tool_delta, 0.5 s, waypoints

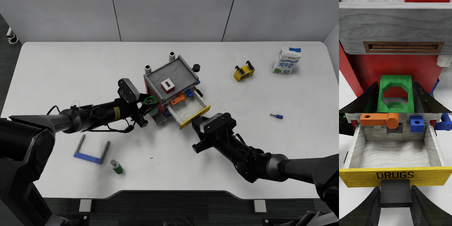R 90 737 314, -51 49 71, 81 -1 59, 30. L -62 744 392, 73 49 48, 55 0 -84, 32. Camera 840, 0 90 43, 100 0 0

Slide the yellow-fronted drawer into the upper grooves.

R507498496500503500470 L499492499502499498468
